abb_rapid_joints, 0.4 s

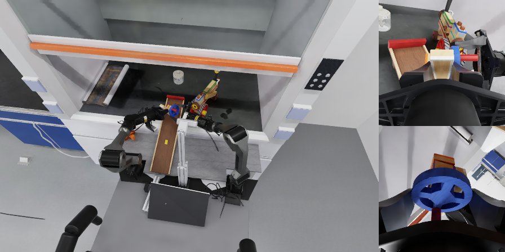R joints 42 105 -55 -41 -54 -10, 292 115 160, 29 96 1, -74 24 -63, 71. L joints 6 57 -29 -88 43 -96, 278 173 175, 73 -61 -29, -53 -79 32, 31. Camera -461 -101 1108, 57 10 -82, 17 -98 1
T_ROB_R: MoveAbsJ [42.0,105.3,-55.2,-40.9,-54.0,-10.2], vmax, fine, tool0;
T_ROB_R: g_MoveTo 71.2;
T_ROB_L: MoveAbsJ [6.5,56.6,-29.5,-88.1,43.2,-95.8], vmax, fine, tool0;
T_ROB_L: g_MoveTo 31.1;

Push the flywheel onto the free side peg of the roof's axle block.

T_ROB_R: MoveAbsJ [43.2,106.9,-55.1,-36.8,-52.2,-13.9], vmax, fine, tool0;
T_ROB_R: g_MoveTo 56.4;
T_ROB_L: MoveAbsJ [5.2,55.5,-29.9,-87.9,48.4,-97.1], vmax, fine, tool0;
T_ROB_L: g_MoveTo 16.0;
